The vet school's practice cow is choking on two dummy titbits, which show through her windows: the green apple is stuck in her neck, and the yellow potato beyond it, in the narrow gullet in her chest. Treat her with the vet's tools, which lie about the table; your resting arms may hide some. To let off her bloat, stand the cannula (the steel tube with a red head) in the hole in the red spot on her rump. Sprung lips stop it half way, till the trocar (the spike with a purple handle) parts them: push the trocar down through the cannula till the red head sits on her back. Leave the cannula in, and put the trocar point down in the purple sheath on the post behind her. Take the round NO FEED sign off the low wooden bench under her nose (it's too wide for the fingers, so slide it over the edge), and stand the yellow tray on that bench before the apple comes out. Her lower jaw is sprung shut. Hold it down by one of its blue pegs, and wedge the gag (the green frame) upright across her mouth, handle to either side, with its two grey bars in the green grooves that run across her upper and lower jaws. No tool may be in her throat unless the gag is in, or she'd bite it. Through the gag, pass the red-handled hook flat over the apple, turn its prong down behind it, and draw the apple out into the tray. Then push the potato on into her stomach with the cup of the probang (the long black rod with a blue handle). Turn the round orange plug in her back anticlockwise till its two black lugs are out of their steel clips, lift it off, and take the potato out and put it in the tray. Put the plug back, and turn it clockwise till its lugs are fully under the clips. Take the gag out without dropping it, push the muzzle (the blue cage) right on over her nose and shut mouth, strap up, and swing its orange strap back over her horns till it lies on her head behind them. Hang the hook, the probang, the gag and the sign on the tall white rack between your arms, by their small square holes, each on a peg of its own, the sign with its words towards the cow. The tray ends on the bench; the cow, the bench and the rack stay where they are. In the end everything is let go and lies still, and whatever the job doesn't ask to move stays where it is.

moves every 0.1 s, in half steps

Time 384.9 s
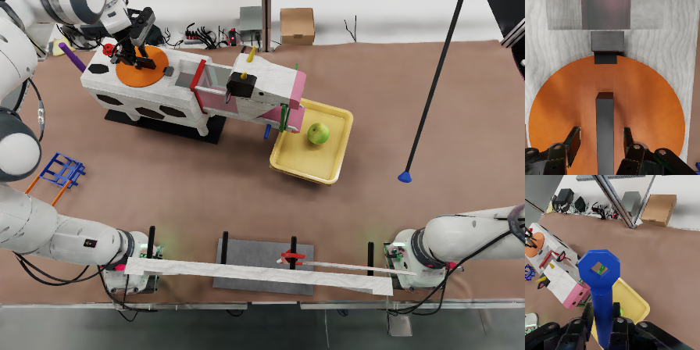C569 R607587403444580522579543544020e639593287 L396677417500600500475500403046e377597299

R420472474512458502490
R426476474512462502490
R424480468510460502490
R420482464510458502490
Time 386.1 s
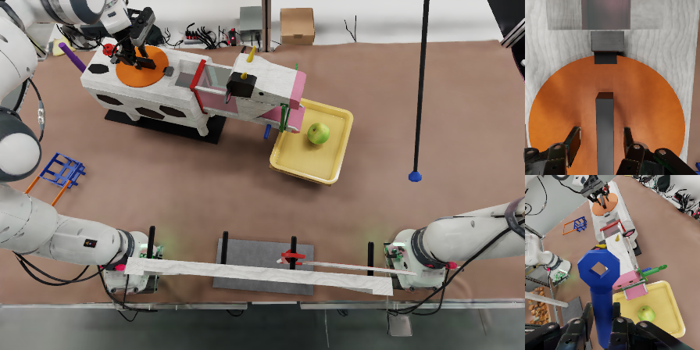C569 R576581384434575495538539584020e635594292 L396677417500600500475500403046e377597299

R426498446504458508490
R434500452504462508490
R432500448504462508490
R430502444504460510490
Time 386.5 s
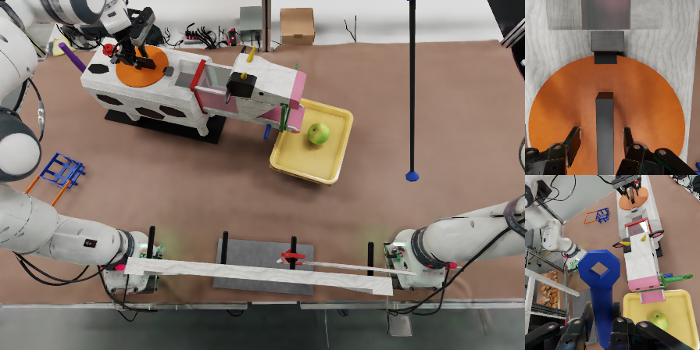C569 R566580376434573483520539590020e633595294 L396677417500600500475500403046e377597299

R438502448504462508490
R436504444502460510490
R434506440502458510490
R440506446502462510490
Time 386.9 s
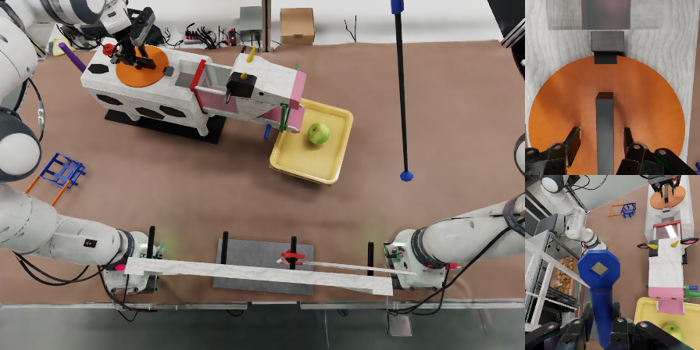C569 R557581367435570471501539592020e632595295 L396677417500600500475500403046e377597299

R438506442502462510490
R436506436500460512490
R442506440500464512490
R440510436500462512490
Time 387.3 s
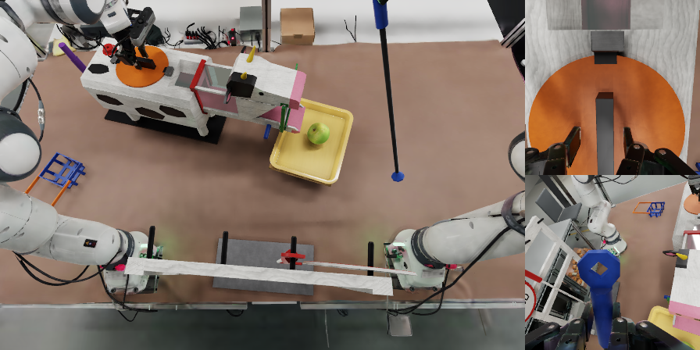C569 R549582358439567459482539590020e629596296 L396677417500600500475500403046e377597299

R438512432500460512490
R444512436498462512490
R442514432498462514490
R440514428498460514490
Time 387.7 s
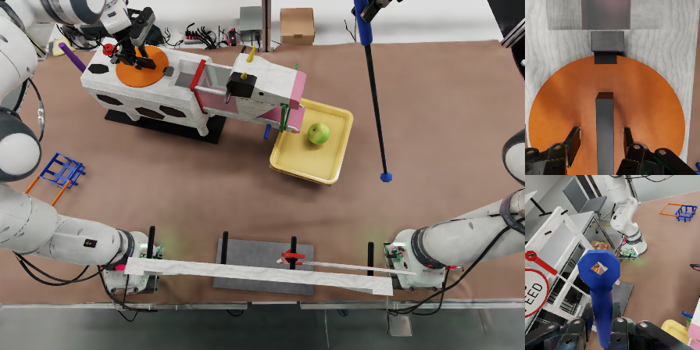C569 R542583349444564448464537585020e627597298 L396677417500600500475500403046e377597299

R446514434498464514490
R444518428496462514490
R442520424494462516490
R446520428494464514490
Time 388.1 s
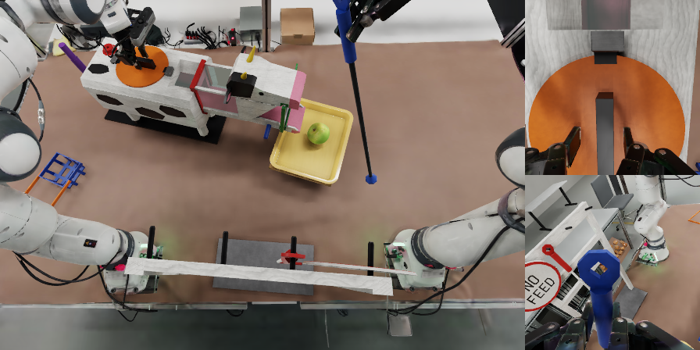C569 R534584339451561438446535577020e624597299 L396677417500600500475500403046e377597299

R444522424494464514490
R444522420494462516490
R448522424494464516490
R448524422494464516490
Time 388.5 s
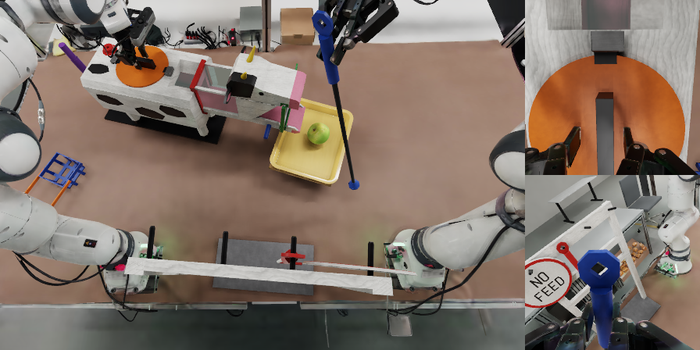C569 R527587329459556429431532565020e621598299 L396677417500600500475500403046e377597299

R446526418494464516490
R446526420494466516490
R442530416494466516490
R440532416496466516490
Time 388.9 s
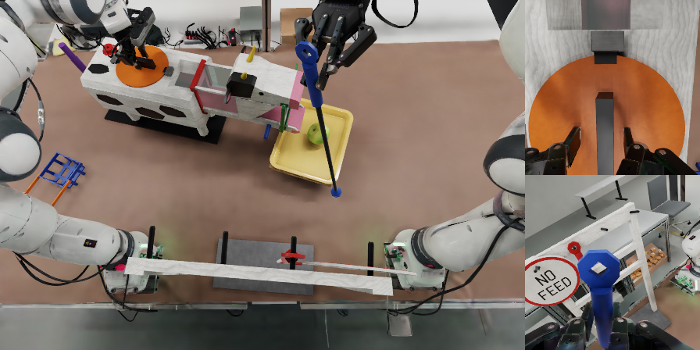C569 R520590318468553421419527551020e617599300 L396677417500600500475500403046e377597299

R436534416496466518490
R448528438496476514490
R444532440498478514490
R442536438500480516490
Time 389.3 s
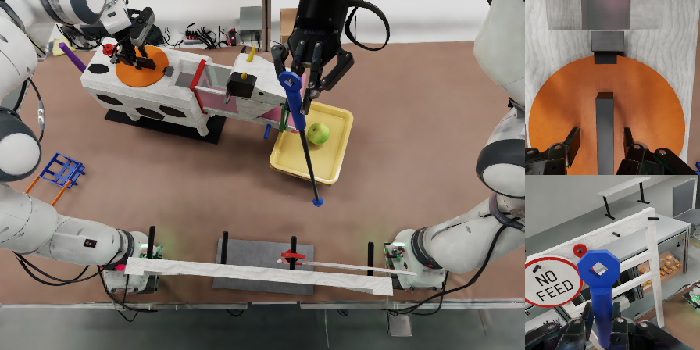C569 R514593309476549416410522538020e613601300 L396677417500600500475500403046e377597299

R434540430500476518490
R444538438502480514490
R442544436504480512490
R438552436506482514490
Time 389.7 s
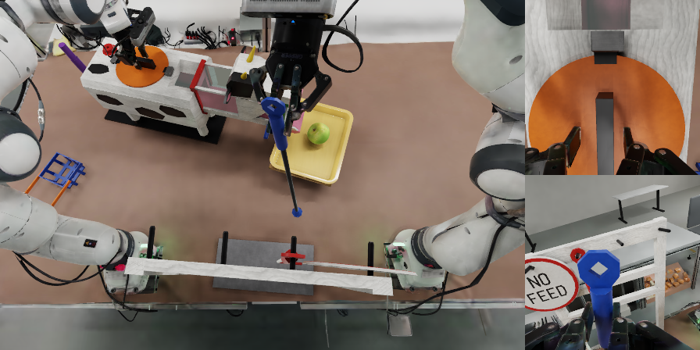C569 R507595301481546413406516529020e610602300 L396677417500600500475500403046e377597299

R432558432508480516490
R444554444508484512490
R444558440508484512490
R442558438510482512490
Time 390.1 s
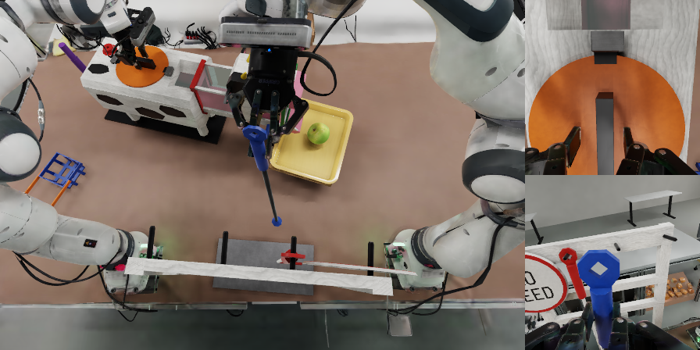C569 R499600293485545412402508520020e606604300 L396677417500600500475500403046e377597299

R438562432510482514490
R440560428510482514490
R448554430510486512490
R458548440510488510490
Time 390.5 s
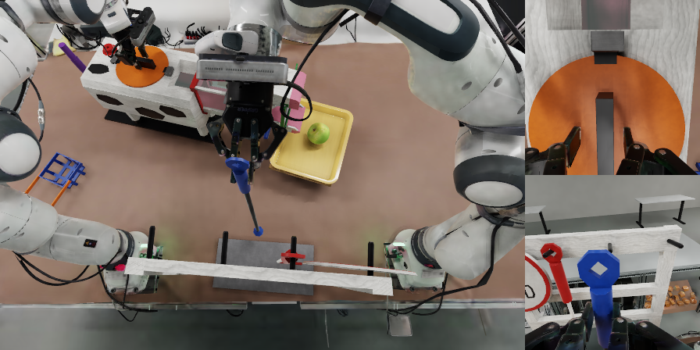C569 R492605284490545411401501512020e601606300 L396677417500600500475500403046e377597299

R468542450510492508490
R478536464510494504490
R484534468510496502490
R488534468510498502490
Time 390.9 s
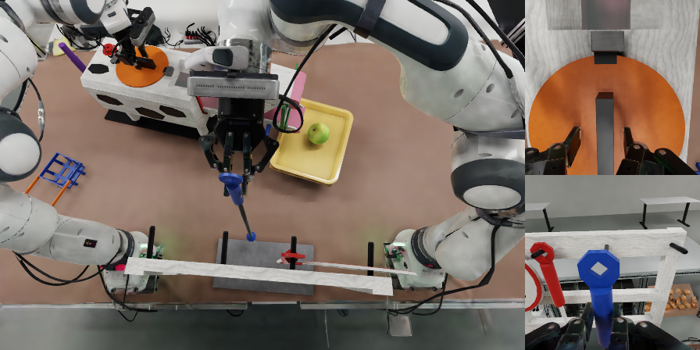C569 R489607279492545411400499509020e599606299 L396677417500600500475500403046e377597299

R488534466510500502490
R490536464510500500490
R492536464510500500490
R496534464510500500490
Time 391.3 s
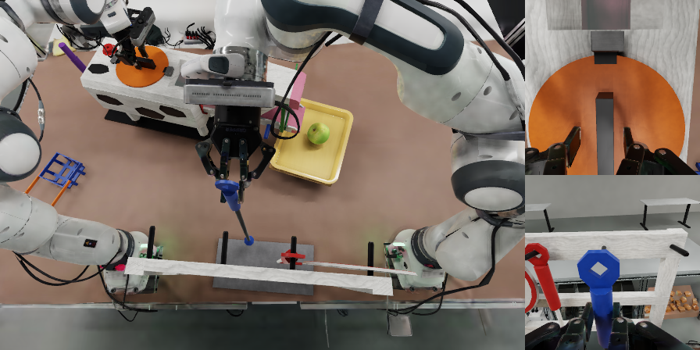C569 R487608276492544411400498508020e599606298 L396677417500600500475500403046e377597299

R496534464510500500490
R500532468512500500490
R500530472512502500490
R502528476512502502490
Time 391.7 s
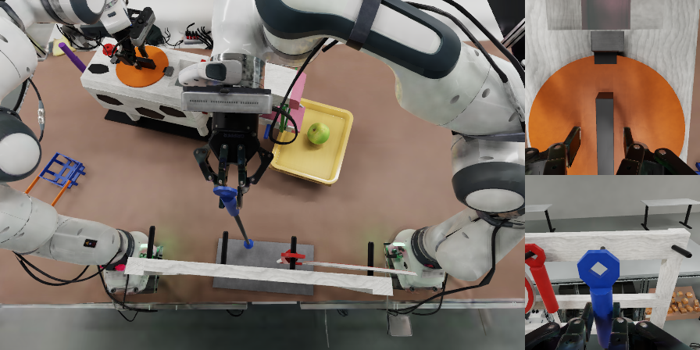C569 R487609274493544410400499507020e599606298 L396677417500600500475500403046e377597299

R502526480512502502490
R502526482512502500490
R502526482512502500490
R502526482512502500490
R502528482512502500490
R502528482512502500490
R502528482512502500490
R502526482512502500490
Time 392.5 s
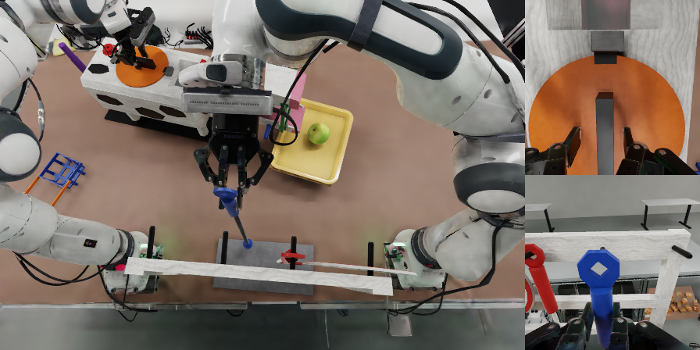C569 R487609274492544411400498508020e600606297 L396677417500600500475500403046e377597299

R502526482512502500490
R504524484510502500490
R504524486508500500490
R504526488508500500490
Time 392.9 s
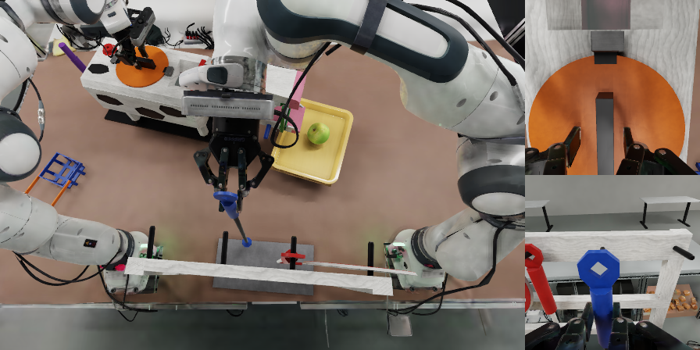C569 R487609273492545411400497508020e600605296 L396677417500600500475500403046e377597299

R502526490508500498490
R502524492508500498490
R502524492506500498490
R502522490506500498490
R502522490506500498490
R502522490506500498490
R502522490506500498490
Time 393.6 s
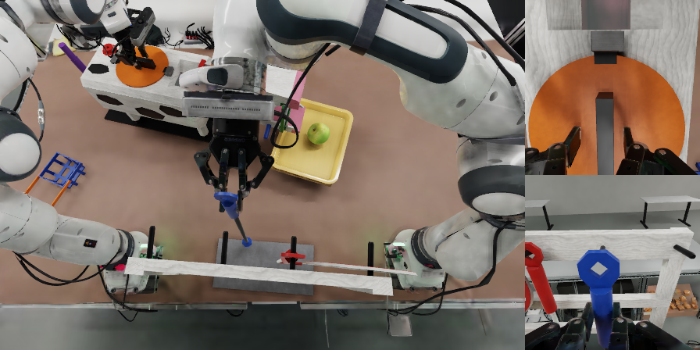C569 R487610273492546411400498508020e600605296 L396677417500600500475500403046e377597299

R502522490506500498490
R502518490506500500490
R500512492
R502506496
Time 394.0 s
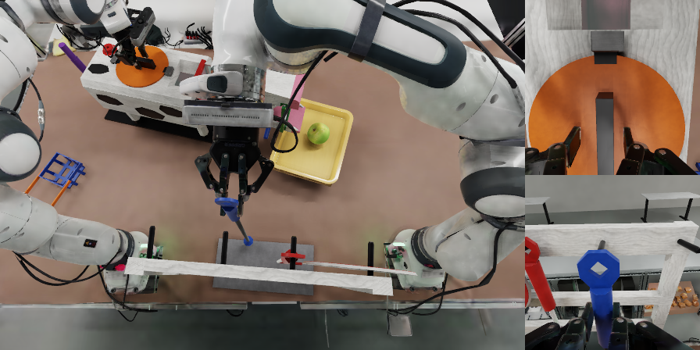C569 R487612272492547412400498507020e601604295 L396677417500600500475500403046e377597299

hold
hold
hold
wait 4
R500500492500502496490
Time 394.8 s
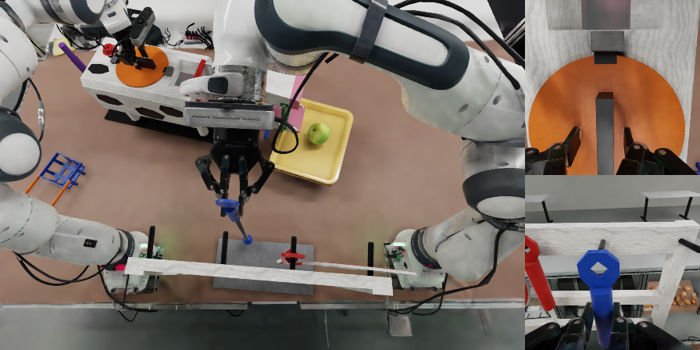C569 R487612272492548413400497508020e601604295 L396677417500600500475500403046e377597299

R500500480500502494490
R498500472500502494490
R498502466500500494490
R496500472
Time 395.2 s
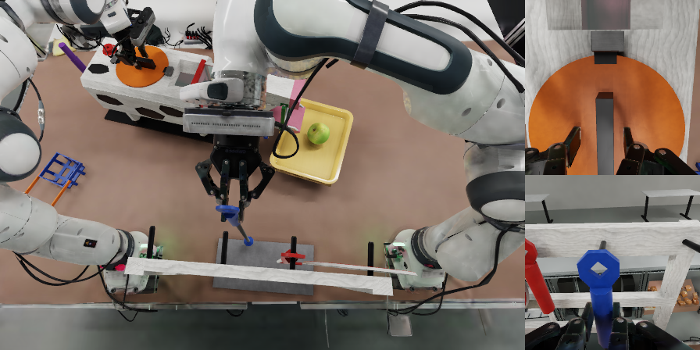C569 R487613269493549413400498507020e602603294 L396677417500600500475500403046e377597299

R496500474
R496500478
R496502478
R496502476
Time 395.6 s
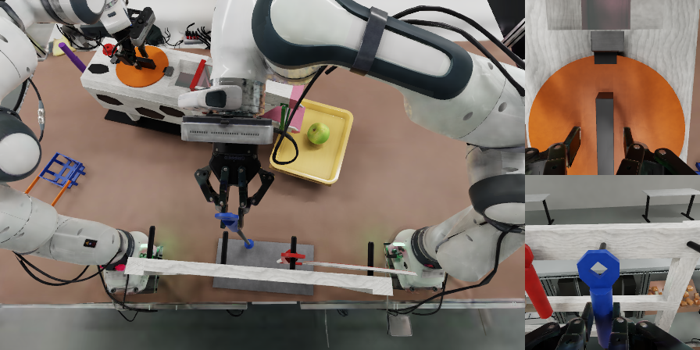C569 R487613267493549413400498507020e602602293 L396677417500600500475500403046e377597299

R496502474
R496500474
R496498480
R498496486
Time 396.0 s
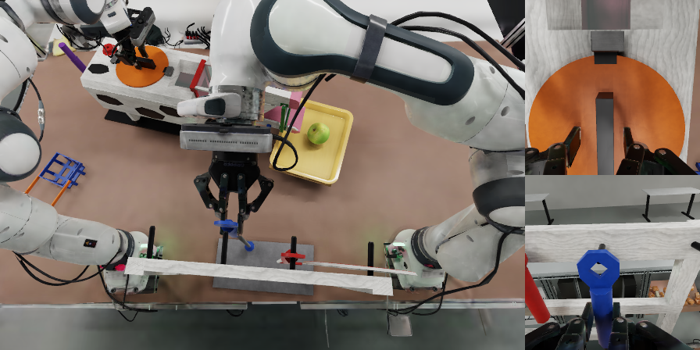C569 R487614264493549413400499507020e603602292 L396677417500600500475500403046e377597299

R498494490
R498494492
R496494492
R496494492
R496494492
R496494492
R496494492
R498494494
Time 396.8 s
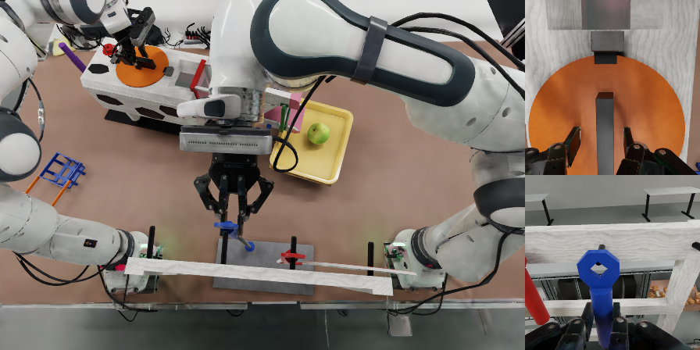C569 R487614264493549413400499507020e603602291 L396677417500600500475500403046e377597299

R498494494
R498494498
R498494498
R498494500
R498494500
R498494500
R498494500
R498494500
R498494500
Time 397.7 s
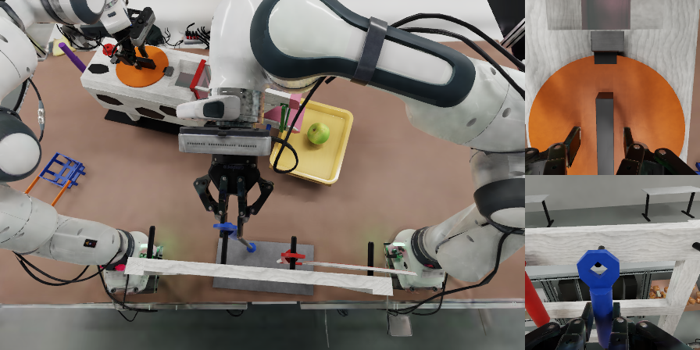C569 R487614263493549413400500508020e603602291 L396677417500600500475500403046e377597299

R498494500
R498494500
R498494500
R498494500
R498494498
R498496498
R498496498
R498496498
R498496496
R498496498
R498496498
R498496498
R498496498
R498496498
R498498498
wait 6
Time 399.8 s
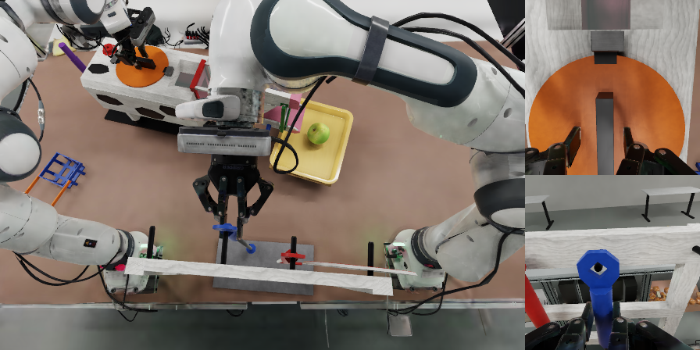C569 R487613263493549413400500508020e603602291 L396677417500600500475500403046e377597299

R498500496
R496502494
R496504488
R496506482
R498508482
R498508476
R498510470
R498512464
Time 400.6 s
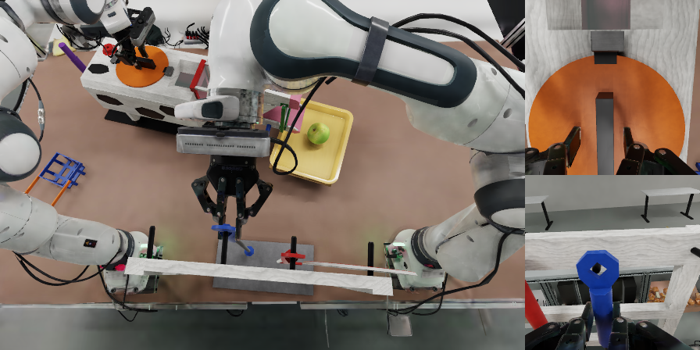C569 R486613262493549413400500508020e603602291 L396677417500600500475500403046e377597299

R498512464
R500500500
R500500500
hold
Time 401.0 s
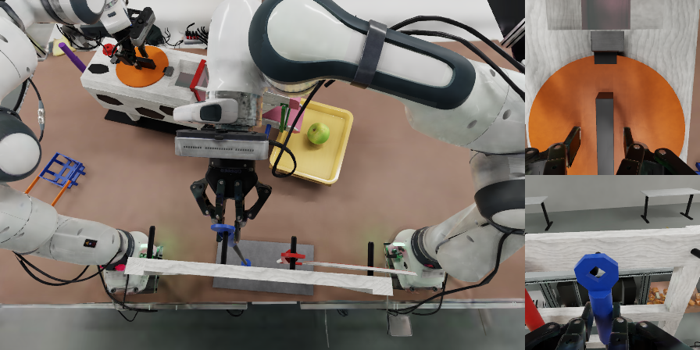C569 R486613261493548413400500508020e603602291 L396677417500600500475500403046e377597299

hold
R504500506
R508500512
R508500514
R508500512
R508500512
R510500510
R510500510
R510500510
R510500510
R510500510
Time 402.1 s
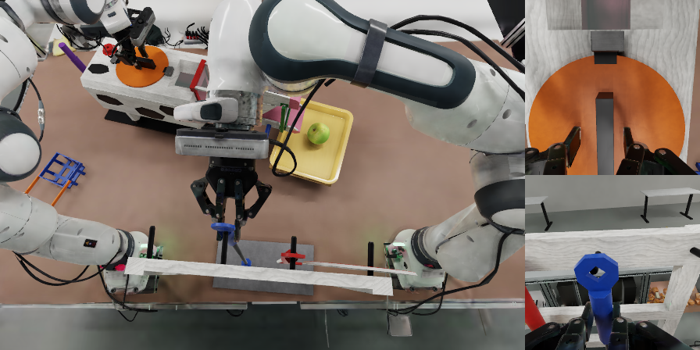C569 R486613262493548413400500508020e603602291 L396677417500600500475500403046e377597299

R508500510
R506500506
R502500504
hold
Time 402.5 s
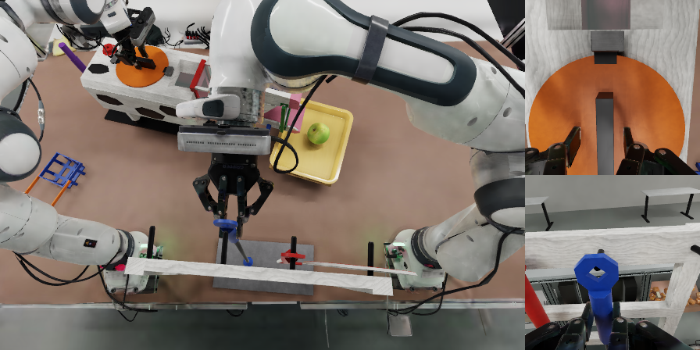C569 R487613263493548413400500508020e603602291 L396677417500600500475500403046e377597299

R500502496
R500502494
R500504490
R500504486
R500506480
R500508476
R498510474
R498512472
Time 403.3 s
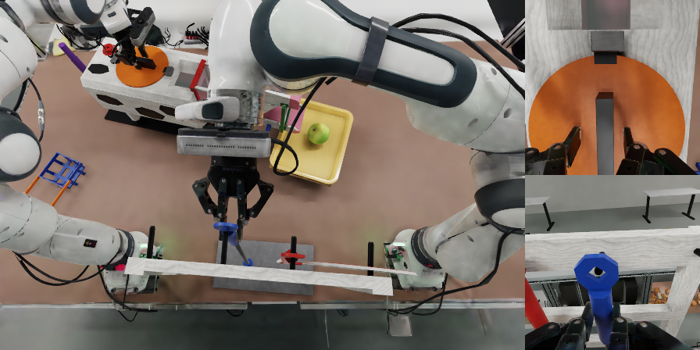C569 R487613262494548413400500507020e603602291 L396677417500600500475500403046e377597299

R496514470
R496514470
R496514466
R496514464
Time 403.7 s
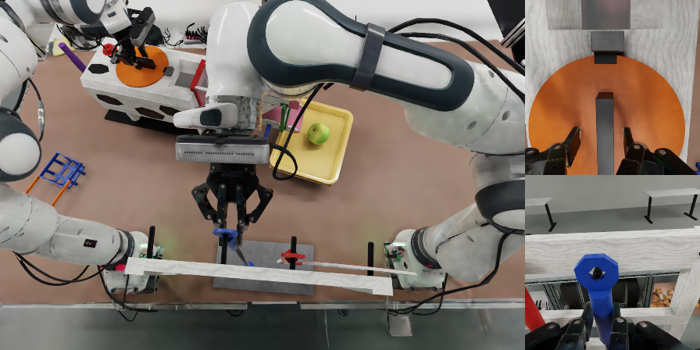C569 R487614260495548412400501506020e603602291 L396677417500600500475500403046e377597299

R496514466
R496512474
R498508480
R498506484
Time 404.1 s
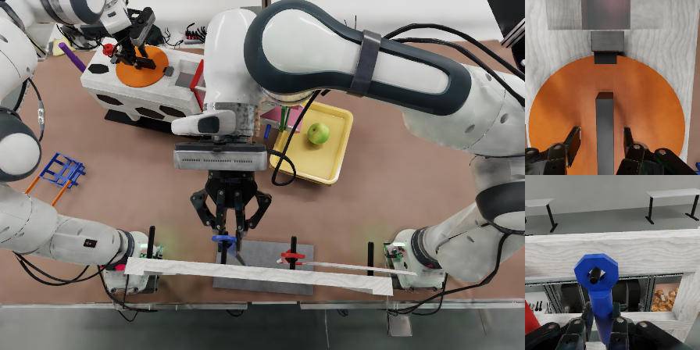C569 R487615257496548412400501506020e603601290 L396677417500600500475500403046e377597299

R500506484
R500506484
R500506484
R500506484
R500506484
R500506486
R500504490
